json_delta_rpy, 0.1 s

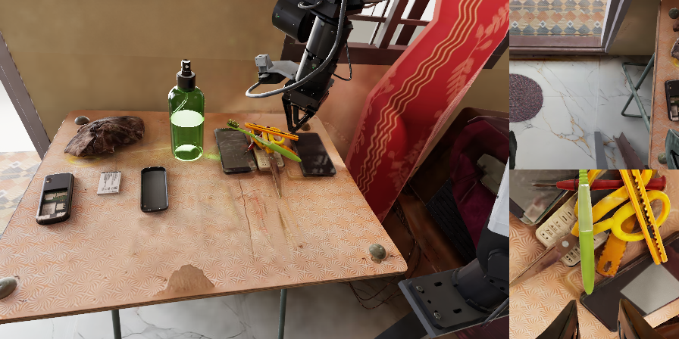R 339 -202 105, 5 6 -100, 74 -67 0, 28. L 272 446 309, 46 0 -89, 2 -100 1, 98. Camera -84 33 402, 68 -27 -68, -24 -96 14

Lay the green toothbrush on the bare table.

{}
